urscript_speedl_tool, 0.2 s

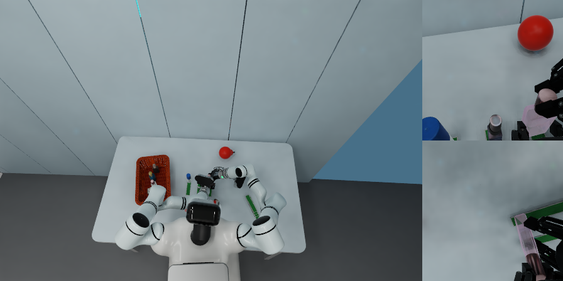R 3 1370 589, -51 82 27, -45 1 -89, 18. L 1 1431 575, 17 74 65, 97 0 -25, 40. Camera 1470, 1 85 52, 100 -1 0

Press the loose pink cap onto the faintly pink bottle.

speedl(in_tool([-0.011, -0.005, -0.003, 0.02, -0.03, 0.01]), a=5) # right
rq_move(255) # right
speedl(in_tool([0.000, 0.000, 0.000, 0.00, 0.00, 0.00]), a=5) # left
rq_move(255) # left
